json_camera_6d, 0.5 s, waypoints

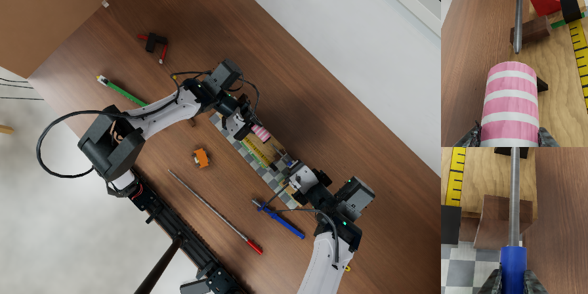R 213 64 760, -34 -57 75, 71 -67 -19, 13. L 103 -59 776, 78 50 37, -62 66 42, 30. Camera 911, -1 -11 -99
{"right": {"position": [0.213, 0.064, 0.760], "rotation": [-0.610, -0.470, -0.638, 0.715, -0.674, -0.187], "gripper": 0.013}, "left": {"position": [0.103, -0.059, 0.776], "rotation": [0.034, 0.557, -0.830, -0.623, 0.661, 0.418], "gripper": 0.030}}

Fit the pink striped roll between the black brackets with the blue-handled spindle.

{"right": {"position": [0.211, 0.053, 0.762], "rotation": [-0.612, -0.460, -0.643, 0.709, -0.680, -0.187], "gripper": 0.000}, "left": {"position": [0.102, -0.058, 0.778], "rotation": [0.038, 0.565, -0.824, -0.618, 0.661, 0.425], "gripper": 0.000}}
